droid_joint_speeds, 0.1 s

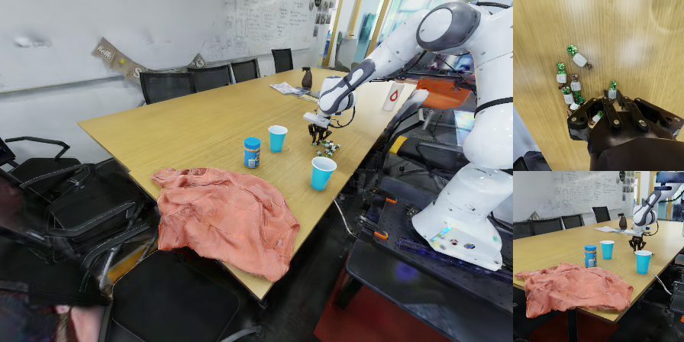R joints -37 38 8 -108 -10 147 74, 558 -309 19, 1 -1 -100, 99 -14 1, 26. Camera 257 697 565, 45 -65 -61, -80 -60 4

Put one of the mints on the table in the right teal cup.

[0.00, -0.01, 0.00, -0.02, -0.01, 0.04, 0.01, 1.00]
